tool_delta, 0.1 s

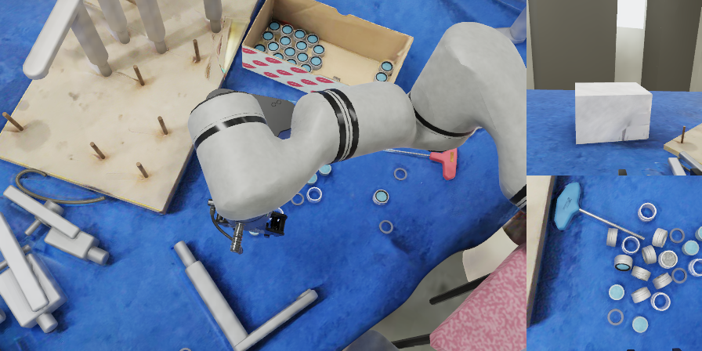R -15 657 181, 2 100 9, 98 0 -19, 36. L -358 539 -66, -48 27 83, 86 -4 51, 63. Camera 742, 0 93 37, 100 0 0

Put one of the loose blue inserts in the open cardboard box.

R493498503498499513499
